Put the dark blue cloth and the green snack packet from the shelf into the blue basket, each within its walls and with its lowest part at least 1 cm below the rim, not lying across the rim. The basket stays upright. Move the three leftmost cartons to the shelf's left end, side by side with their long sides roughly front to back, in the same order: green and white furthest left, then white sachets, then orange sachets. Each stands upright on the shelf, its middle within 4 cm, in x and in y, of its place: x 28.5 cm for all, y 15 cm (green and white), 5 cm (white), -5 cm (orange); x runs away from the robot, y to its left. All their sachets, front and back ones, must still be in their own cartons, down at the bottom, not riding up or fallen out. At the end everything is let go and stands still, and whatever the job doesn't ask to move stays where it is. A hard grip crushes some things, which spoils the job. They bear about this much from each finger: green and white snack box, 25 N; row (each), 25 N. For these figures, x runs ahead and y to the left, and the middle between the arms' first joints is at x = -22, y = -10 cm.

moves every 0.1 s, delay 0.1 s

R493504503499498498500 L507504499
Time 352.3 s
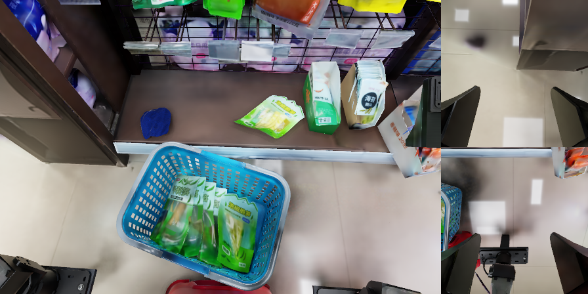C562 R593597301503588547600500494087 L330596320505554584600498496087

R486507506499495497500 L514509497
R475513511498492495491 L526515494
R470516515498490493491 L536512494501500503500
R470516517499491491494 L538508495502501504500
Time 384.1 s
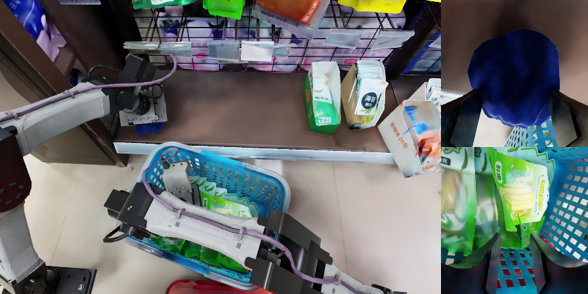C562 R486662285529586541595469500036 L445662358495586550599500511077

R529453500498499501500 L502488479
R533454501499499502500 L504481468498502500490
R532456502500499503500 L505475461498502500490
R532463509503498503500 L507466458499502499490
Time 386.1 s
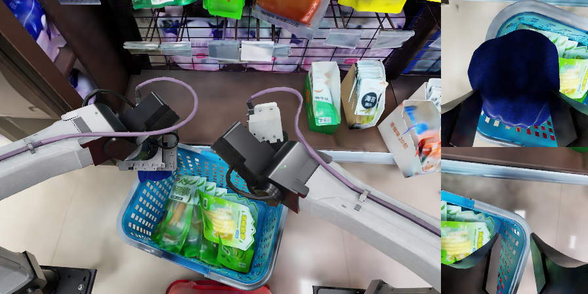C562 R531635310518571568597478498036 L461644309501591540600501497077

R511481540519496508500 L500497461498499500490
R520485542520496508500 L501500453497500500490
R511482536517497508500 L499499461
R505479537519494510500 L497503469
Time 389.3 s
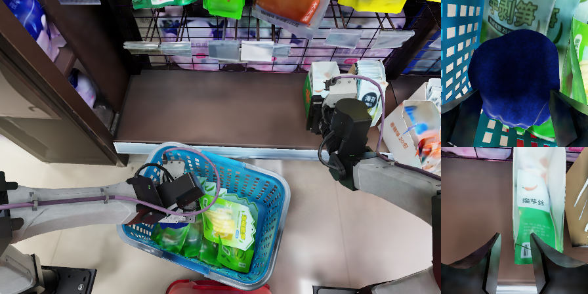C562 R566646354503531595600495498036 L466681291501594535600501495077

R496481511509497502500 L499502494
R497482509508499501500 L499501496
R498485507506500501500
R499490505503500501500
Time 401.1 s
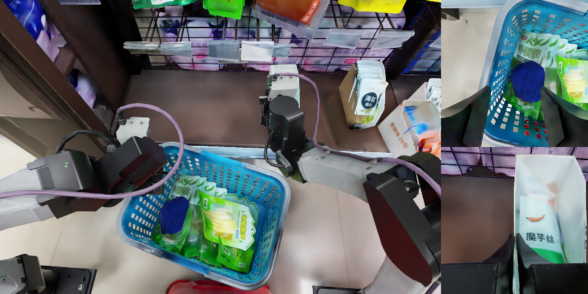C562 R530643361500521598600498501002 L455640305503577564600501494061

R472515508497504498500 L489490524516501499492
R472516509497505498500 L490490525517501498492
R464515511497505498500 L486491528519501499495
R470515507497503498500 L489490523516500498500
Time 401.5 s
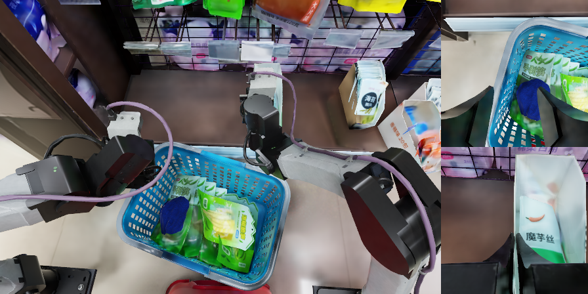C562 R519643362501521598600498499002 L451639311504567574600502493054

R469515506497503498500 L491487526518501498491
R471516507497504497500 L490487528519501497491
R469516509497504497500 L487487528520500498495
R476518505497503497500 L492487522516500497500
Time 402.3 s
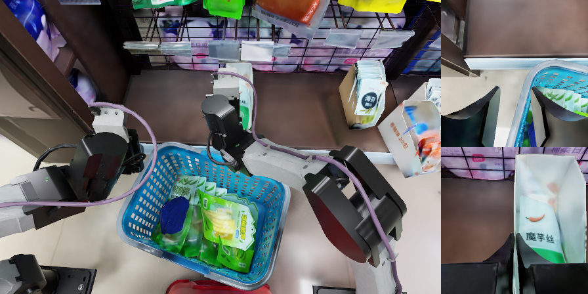C562 R502644363502521598600498498002 L445637324505546588600503493037

R488522505497502497500 L495484517514501496500
R491523505497502497500 L497485514512501496500
R494525506497502497500 L497486511511501497500
R494526506497502497500 L496489509510501497500
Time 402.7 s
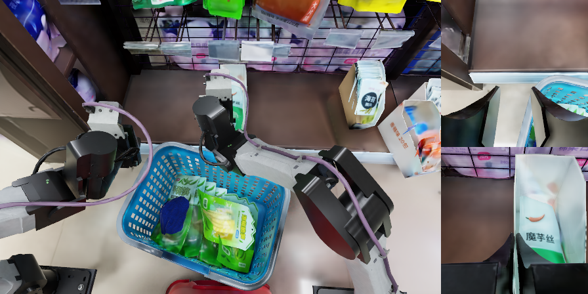C562 R499645363502521598600498498002 L444635328505538592600502493037

R496523505498502497500 L497491506508501497500
R495522505498502497500 L497491505506500497500
R495521505498501498500 L499492503505501497500
R495519506498501498500 L498493502504501498500
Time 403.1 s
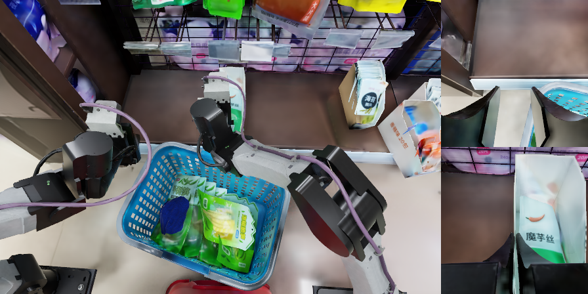C562 R498647363503522598600497498002 L443634329506535593600502493037

R496518506 L498494502504500498500
R497516506 L498494501504500498500
R497516505 L499495501503500498500
R497516505498501498500 L499496500
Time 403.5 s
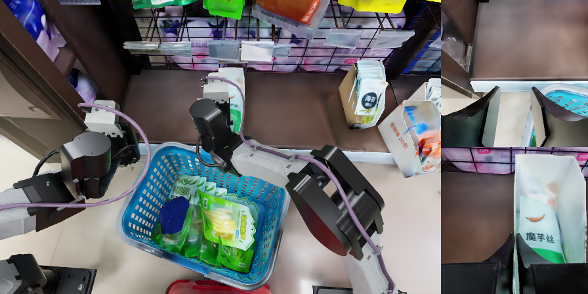C562 R498648364503522598600497498002 L443633329506533594600501493037

R497517505498501498500 L500497501
R499516503498501497500 L500500500
R501512501498501498500
R501505500 L499502499
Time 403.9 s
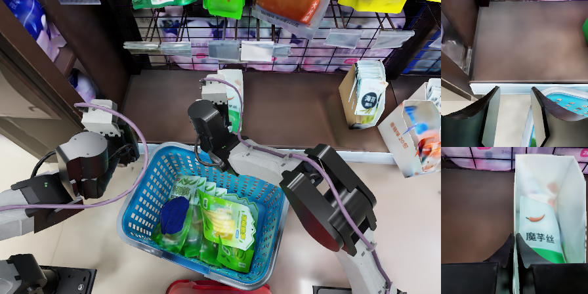C562 R497652364504523597600495497002 L443632330506531595600500493037

hold
hold
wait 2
R500500501500500500523
R500500501501500500523
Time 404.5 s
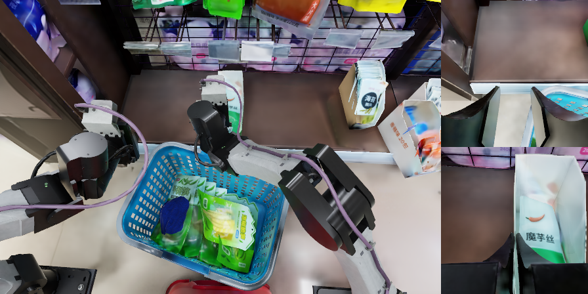C562 R497652365504523597600495497008 L443633330506532595600500493037

R500501500500500500517
R500502500
R500502500
R500502500
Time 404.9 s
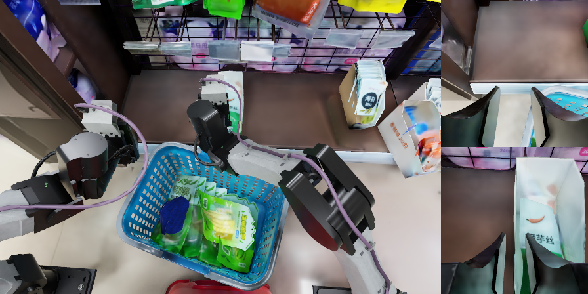C562 R497652365505523597600496496024 L443632330506532595600500493037

hold
R500499500
R500497500
R500488499
R500479498
R499467489
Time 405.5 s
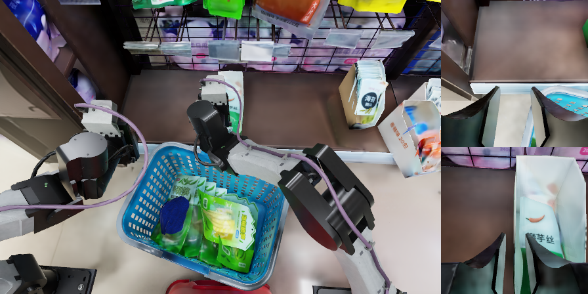C562 R497652365505524597600495496024 L443632330506532595600500493037

R499455480
R499451478
R504447471503500503500 L503501500
R511454464 L506501501
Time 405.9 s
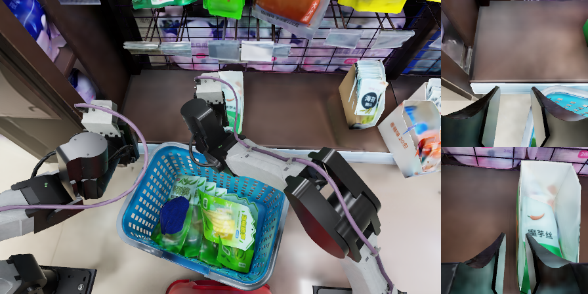C562 R494643360503523597600495498024 L443633330506532595600501493037

R516467461499501500500 L508500501
R524476462497501500500 L519501502500501500500
R533482464495501500500 L530501504501502500500
R540487466494501500500 L539500505
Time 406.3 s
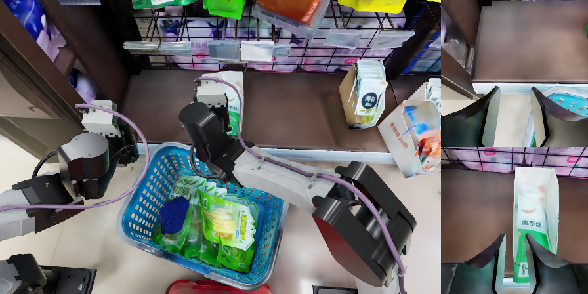C562 R499636349503525597600495498024 L444634330505532594600503494037

R544489469494501501500 L547496507502502497500
R545491471494500502500 L550492509503501495500
R547495472493499502500 L553491509504501495500
R537497480494499502500 L541493506503501496500
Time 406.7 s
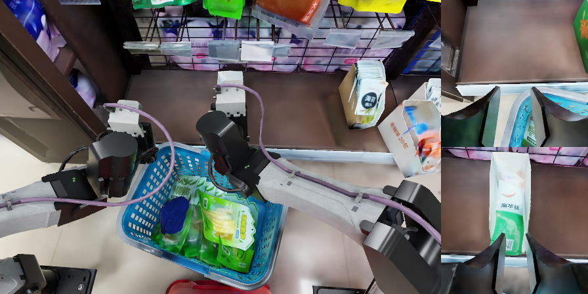C562 R510634340504530595600494497024 L457634331507532594600504491037

R537498484494498502500 L541494506503501496500
R538500485493497502500 L544494507503500495500
R547503482491497501500 L553495507503501495500
R536500486494497502500 L543498504502501496500
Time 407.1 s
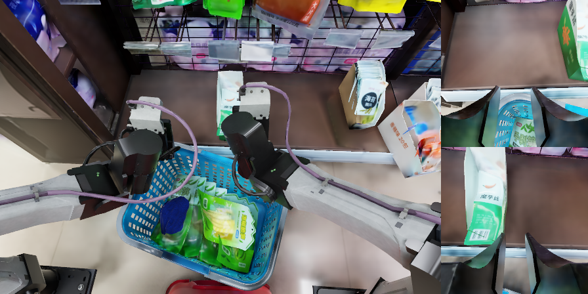C562 R522634337505535593600495496024 L468633333508530595599503490037

R534499487494496502500 L540499503502501497500
R536503489493495502500 L542499504502500497500
R546506489491496501500 L551500505502501498500
R537503489493496501500 L542504502
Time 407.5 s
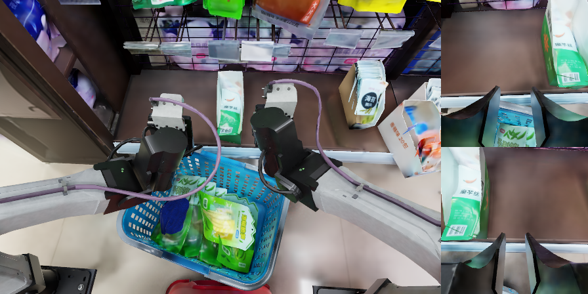C562 R534634337506540591600498495024 L479632335510528596599501489037

R534502488493494500500 L539506501
R534504487493493499500 L539507502500501500500
R542506486491493499500 L548506504
R535505487493494499500 L539508500
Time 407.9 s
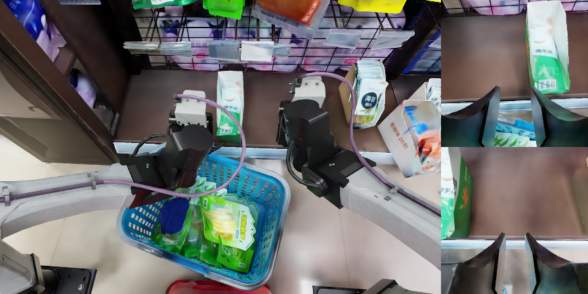C562 R547634336505545589600499495024 L490631336511526596599501489037

R532504486493493499500 L535511502500502500500
R532506486493492499500 L532512504
R538507485492492500500 L538513508
R532505486493493500500 L532512505
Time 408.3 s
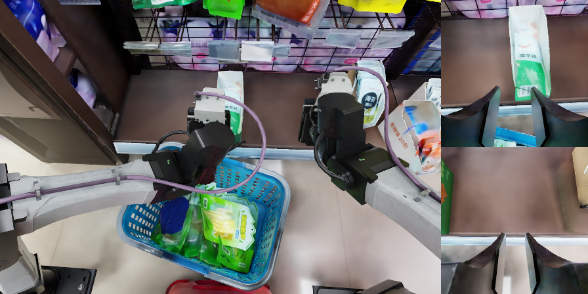C562 R559634336506550586600499494024 L499632339511525596599500488037

R529504485493492500500 L529514505
R529505485493491500500 L527515507
R535504486493491500500 L530516511500502502500
R527501487495492500500 L523518508499502502500
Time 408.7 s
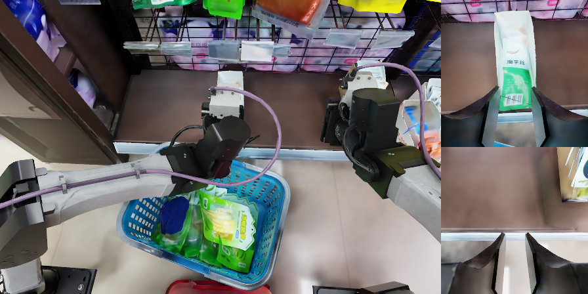C562 R572637335505557582600500494024 L506632342512524596599498488037

R523502492495491501500 L521520510499502503500
R522504498496491501500 L523518512499502503500
R526506503496491501500 L527517514499503502500
R527514511495492501500 L522519512499503503500
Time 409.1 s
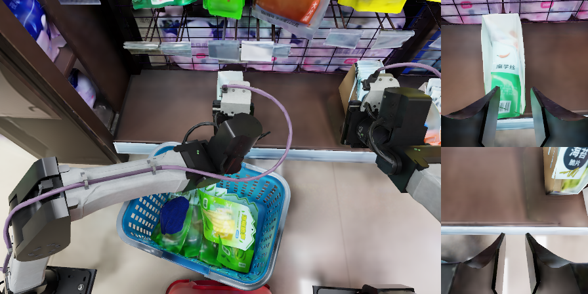C562 R583640334504561579600500494024 L511634345512523596599498488037

R521520516494491501500 L516520509498503504500
R518523519495491501500 L513519508498503504500
R511513514498492501500 L512516507498503503500
R512510516499493501500 L510516505498503503500
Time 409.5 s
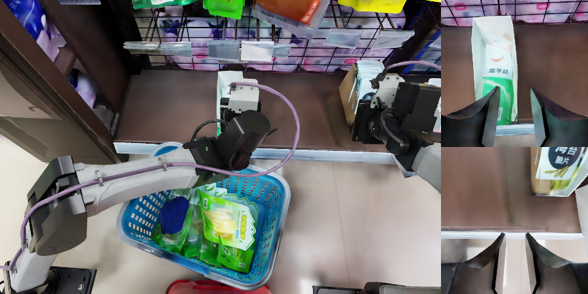C562 R591650339502569572600501496024 L514635347512523597599499488037

R514508521500493501500 L509516503498503503500
R517510525500494501500 L509517502498503503500
R513510518500494501500 L509517502498503503500
R508505517501494501500 L509517502498503503500
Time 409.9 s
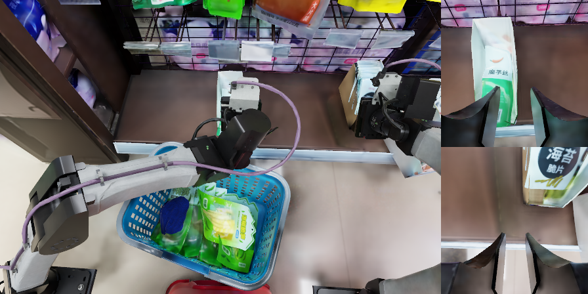C562 R597656345501573569600502497024 L514635348512523597599499488037

R506499518502494501500 L507515501498503503500
R506497519502494501500 L505510500499503502500
R505499515502495501500 L503502500
R504501509501495501500 L502497501
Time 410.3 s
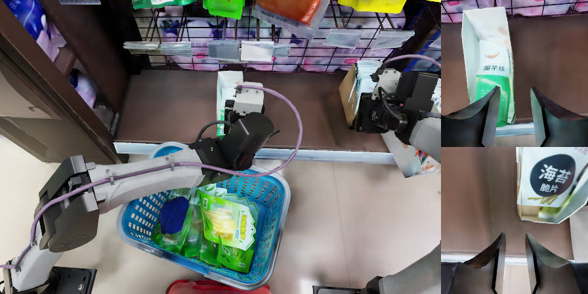C562 R599658351500572569600501499024 L516640348514526596599502485037

R502501507500495502500 L501497501
R502498508500495502500 L501496501
R502497508500496502500 L501497501
R501497506500496502500 L501497501
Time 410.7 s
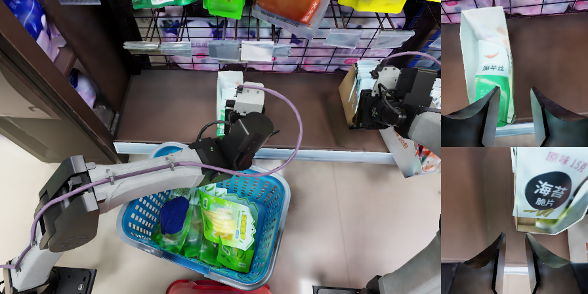C562 R600658354500572569600501499024 L516640348514526596599503485037

R499499503499496502500 L501497501
R499500500499496502500 L500497501
R498500497499496502500 L500498501
R498499496499496502500
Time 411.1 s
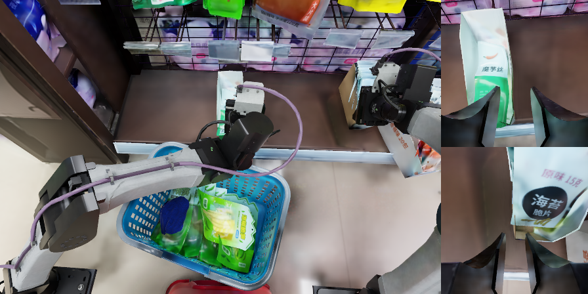C562 R600659356500572569600501499024 L516639348514525596599501485037

R498498497500496502500
R498498497500496502500
R499498497500496501500
R499498498
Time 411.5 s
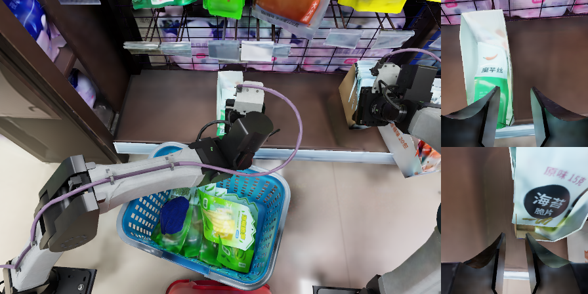C562 R600659355497573569600503501024 L516639348514525596599501485037

R499498499
R499497500
R500497500
R500497500
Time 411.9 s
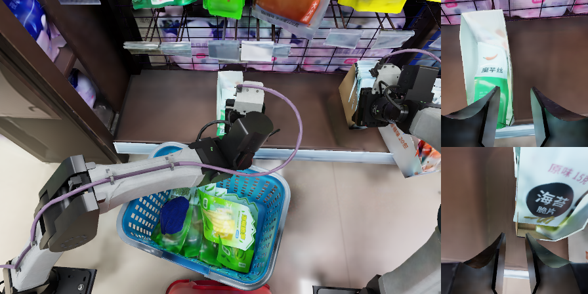C562 R600659355495573568600503503024 L516639348514525596599501485037

R501497500
R501497500
R501497500
R501497501
R501497500
R501497500
R501497500
R500497500
R500497501
R500497501
R500497500
R500497501
R500497500
R500498500
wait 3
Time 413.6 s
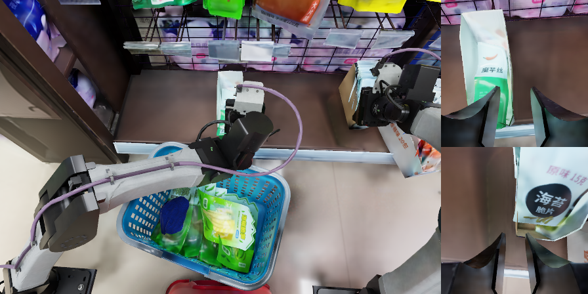C562 R600658355495573569600503503024 L516639348514525596599501485037

hold
R500504501 L500502502
R500507503 L500504504
R501513506 L500509509500499500500
R501519509500501500500 L501513514
R501525512 L503517517
R501531514 L505519518500500499500
